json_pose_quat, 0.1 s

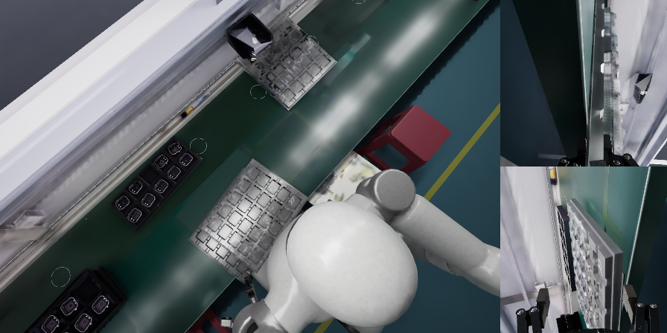R 15 -218 90, 95 21 -24, -24 0 -97, 71. L 70 205 8, 89 -45 -11, 12 0 99, 15. Camera 169 75 1142, 17 -18 -97, -72 -69 0
{"right": {"position": [0.015, -0.218, 0.090], "rotation": [0.491, -0.601, 0.507, -0.375], "gripper": 0.071}, "left": {"position": [0.070, 0.205, 0.008], "rotation": [0.577, 0.623, 0.407, 0.336], "gripper": 0.015}}

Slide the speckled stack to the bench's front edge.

{"right": {"position": [0.014, -0.218, 0.090]}, "left": {"position": [0.068, 0.195, 0.008], "rotation": [0.581, 0.623, 0.404, 0.333], "gripper": 0.001}}
